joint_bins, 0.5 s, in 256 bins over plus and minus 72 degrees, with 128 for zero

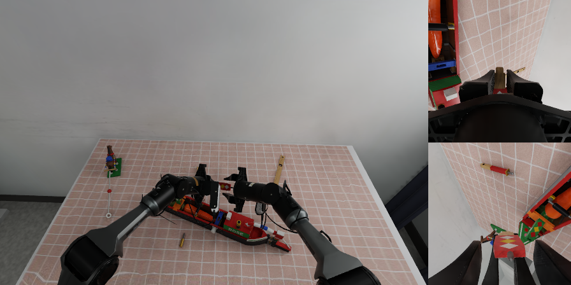R joints 20 95 -72 44 31 72, 412 -67 208, 53 57 -62, -80 9 -60, 44. L joints -30 109 -91 -12 33 79, 437 -6 182, 53 -42 -74, 79 -8 61, 17. Camera -43 -37 890, 70 2 -71, 3 -100 0

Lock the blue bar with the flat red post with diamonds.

129 131 127 129 126 127 114 128 128 128 128 128 128 0
